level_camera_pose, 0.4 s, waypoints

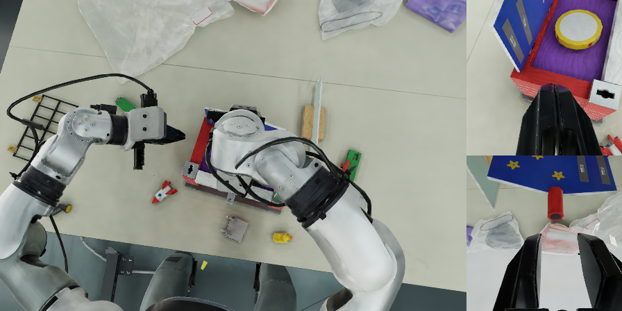R 18 592 208, 8 85 52, -99 1 13, 27. L -97 698 210, 81 59 8, 3 10 -99, 0. Camera 837, 0 97 24, 100 0 0
R504648302508585552401501513027 L476674302581559508503510401000

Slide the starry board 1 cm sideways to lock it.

R505647295497587549401503488056 L480683314566575499498500400000
